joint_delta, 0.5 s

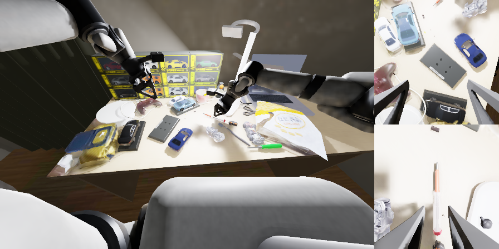R joints -63 46 -56 -106 45 65 -31, 517 -104 45, 16 30 -94, 86 -51 -2, 35. L joints -87 72 -64 -109 40 41 -68, 468 201 204, 12 -41 -91, -95 -31 1, 89. Torso joints 440. Base. Camera 65 61 419, 70 0 -72, 0 -100 0

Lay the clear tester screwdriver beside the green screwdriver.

R522504491500494475518501 B500500500
